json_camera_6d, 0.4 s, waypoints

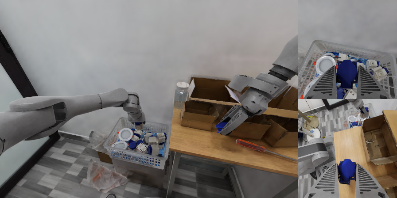R 306 117 494, -42 78 47, 38 -31 87, 52. L -72 170 863, 4 47 88, 100 -1 -3, 66. Base. Camera 470, 0 -84 -54
{"right": {"position": [0.306, 0.117, 0.494], "rotation": [-0.824, -0.541, 0.168, 0.383, -0.314, 0.869], "gripper": 0.052}, "left": {"position": [-0.072, 0.170, 0.863], "rotation": [0.007, -0.881, 0.473, 0.999, -0.011, -0.034], "gripper": 0.066}, "base": [0.000, 0.000, 0.000]}

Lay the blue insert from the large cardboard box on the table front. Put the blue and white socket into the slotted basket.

{"right": {"position": [0.305, 0.144, 0.505], "rotation": [-0.826, -0.542, 0.155, 0.370, -0.313, 0.875], "gripper": 0.047}, "left": {"position": [-0.068, 0.233, 0.903], "rotation": [-0.101, -0.871, 0.481, 0.995, -0.080, 0.064], "gripper": 0.061}, "base": [0.000, 0.000, -0.001]}
